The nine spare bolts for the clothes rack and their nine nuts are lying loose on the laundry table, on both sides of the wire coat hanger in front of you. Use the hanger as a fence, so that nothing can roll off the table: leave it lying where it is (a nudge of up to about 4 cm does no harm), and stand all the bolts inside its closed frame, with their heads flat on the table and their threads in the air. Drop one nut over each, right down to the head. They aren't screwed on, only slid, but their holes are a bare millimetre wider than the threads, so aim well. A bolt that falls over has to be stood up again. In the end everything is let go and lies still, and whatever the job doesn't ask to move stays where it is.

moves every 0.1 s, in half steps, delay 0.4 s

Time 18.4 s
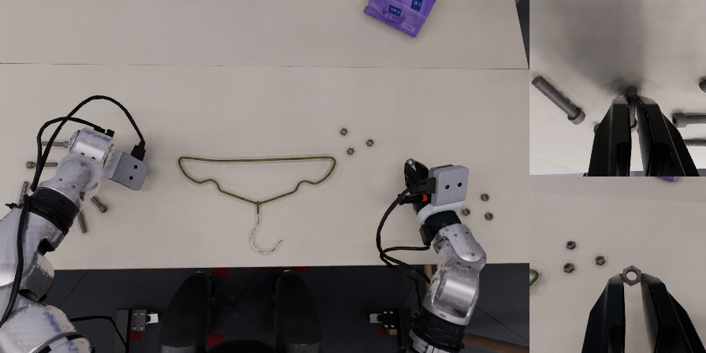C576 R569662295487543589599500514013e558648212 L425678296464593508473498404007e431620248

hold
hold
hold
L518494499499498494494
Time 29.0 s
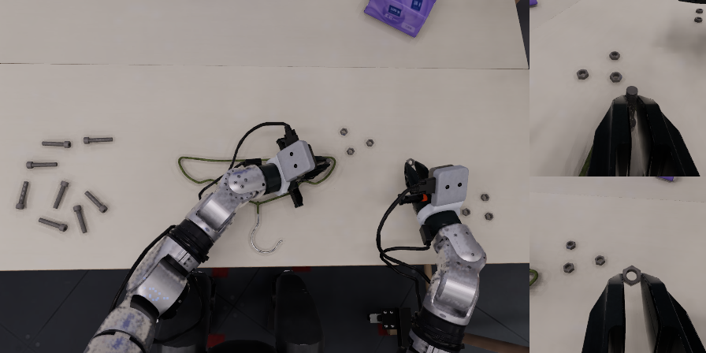C576 R569662295487543589599500514012e558648212 L533670297589532532534498406007e466645244

L496506501
L496506501
L496506501
L498506500
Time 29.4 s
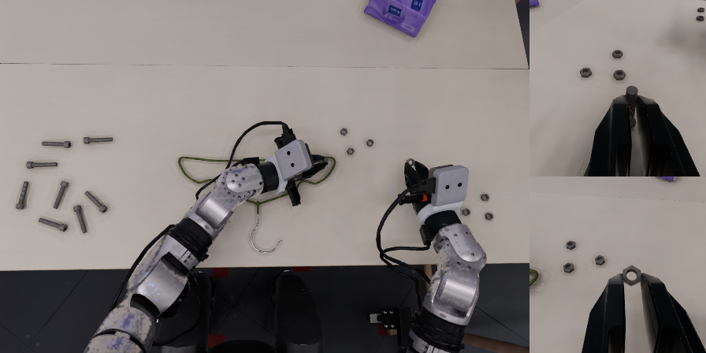C576 R569662295487543589599500514012e558648212 L532671298590531532534499406007e466645245

L498506500
L496506501
L496506501
L496506501
L498506500
L498506500
L498506500
L496506501
L496506501
L498504500
L498506500
L498506500
L498506500
L498506500
L498506500
L498506500
L498504500
L498506500
L498506500
L498506500498498502516
L498504500498498502516
L498504500498500500513
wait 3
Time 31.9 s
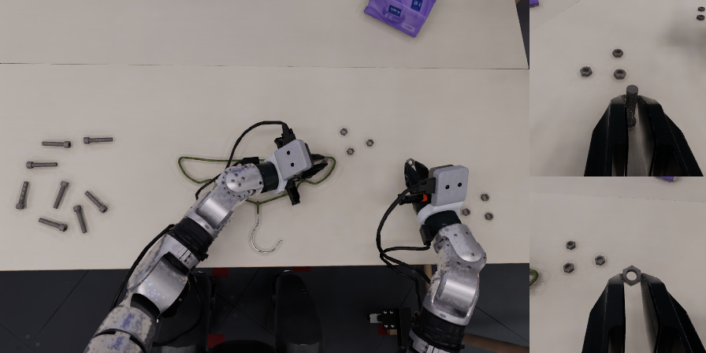C576 R569662295487543589599500514012e558648212 L532671298589532532534499406014e466645245

L500496500
L500472500
L502448500
L495452497501502504500
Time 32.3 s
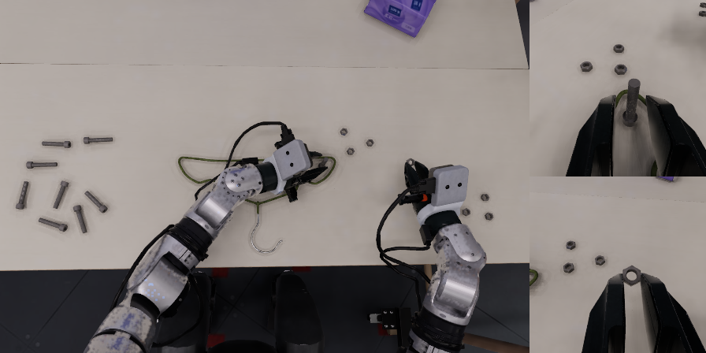C576 R569662295487543589599500514012e558648212 L532672298589533532534498406022e466645245

L487468492501504506500
L470488489504508512500
L461500484507514517500
L448508478508518525500
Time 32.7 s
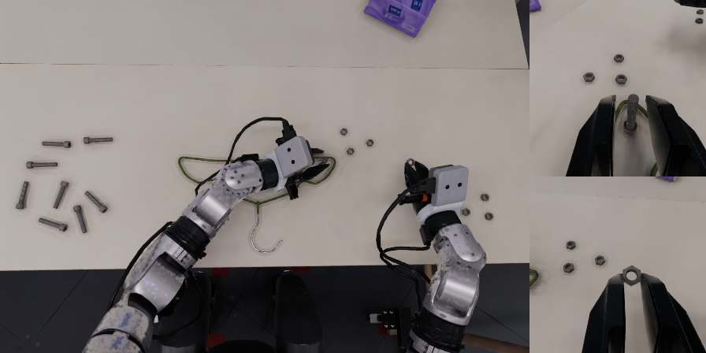C576 R569662295487543589599500514012e558648212 L532667298589533531533500406022e464644245

L439508475511522529500
L435506474513522530500
L435506474513524528500
L433506474511524529500
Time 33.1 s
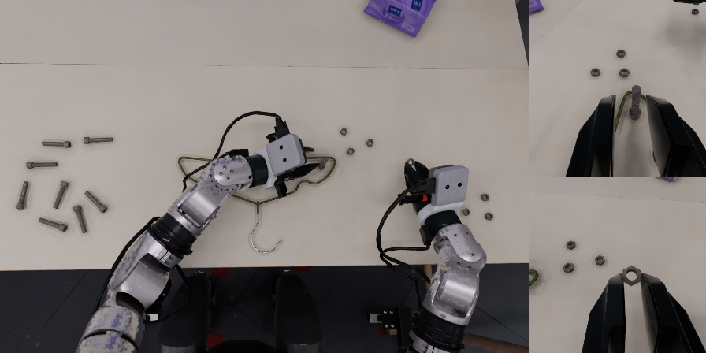C576 R569662295487543589599500514012e558648212 L526664297588539528528506404022e459644246

L431506477511522531500
L432504479513522530500
L432504479513522530500
L428504479513522530500
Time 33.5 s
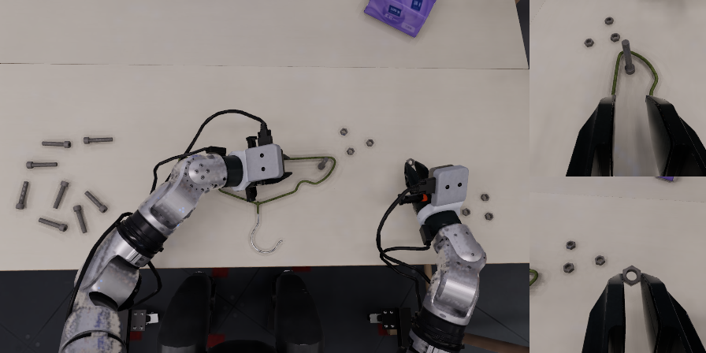C576 R569662295487543589599500514012e558648212 L514665293583553520513516402022e449641246

L428504479513522530500
L428504481515522528500
L428504481515522528500
L428502481515522530500
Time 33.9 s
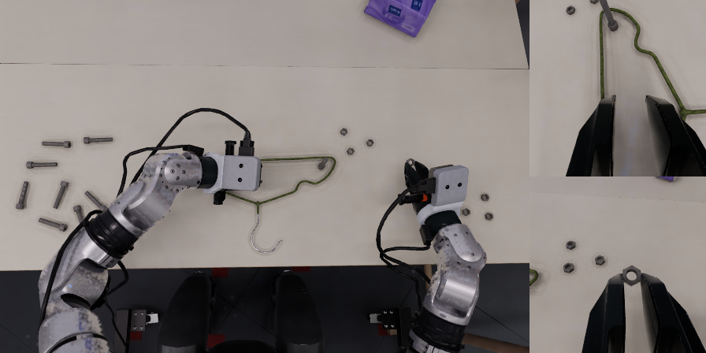C576 R569662295487543589599500514012e558648212 L502666290573567513495524403022e440636246

L426502483513522530500
L426502483513522530500
L424504484513522530500
L424504484515522530500
